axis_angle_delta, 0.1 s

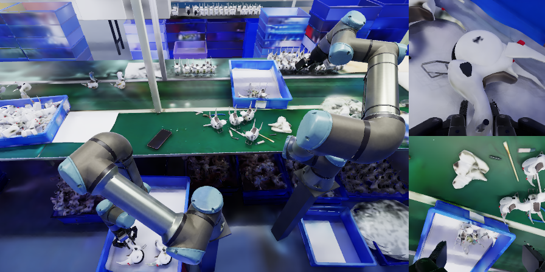R 374 -364 425, 48 1 -88, 1 100 1, 87. L 159 686 -288, -32 -12 -94, -30 96 -2, 27. Camera -342 450 927, 66 -26 -71, -37 -93 0

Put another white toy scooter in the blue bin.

right gripper: 8.8
left position: 0.0 0.1 -0.3; rotation: 0.86 0.48 -0.18 0.2; gripper: 0.0
